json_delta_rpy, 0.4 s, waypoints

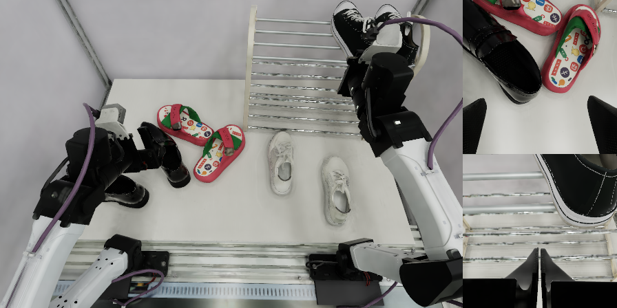R 400 -264 393, 98 -9 -17, -9 -100 -1, 0. L 240 246 270, 86 -19 -48, -6 -96 27, 87. Camera -119 15 861, 51 1 -86, 2 -100 -1

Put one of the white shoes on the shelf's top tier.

{"right": {"position": {"x": -19.5, "y": 3.7, "z": 4.9}, "rotation": {"roll": -0.9, "pitch": -0.7, "yaw": 5.3}}, "left": {"position": {"x": 0.0, "y": 0.0, "z": 0.1}}}
